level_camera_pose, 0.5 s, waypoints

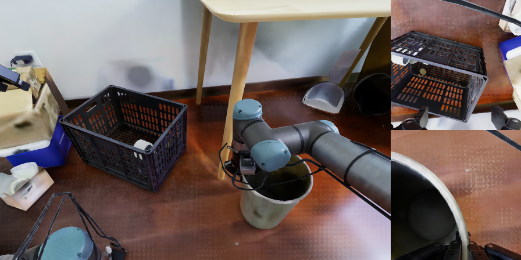R 171 635 439, 11 99 -1, -99 11 8, 5. L -532 325 542, 25 84 47, -96 17 22, 88. Camera 850, 0 67 74, 100 0 0
R543659360511599499401511508005 L367581386525584547404517522088

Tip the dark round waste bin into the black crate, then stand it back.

R542647360509600499401509508048 L367581385525585547404516522088
